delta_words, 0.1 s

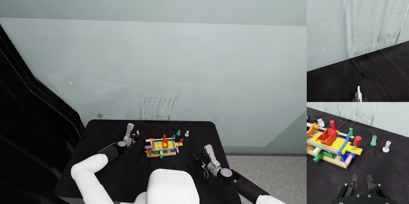R 328 1019 490, -42 47 77, 88 0 48, 21. L -122 1136 725, 32 50 81, 92 2 -38, 14. Camera 1197, 2 71 70, 100 -3 0

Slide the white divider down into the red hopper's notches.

R right 0 L right 3 down 5 away 9 tipaway 0 open 1
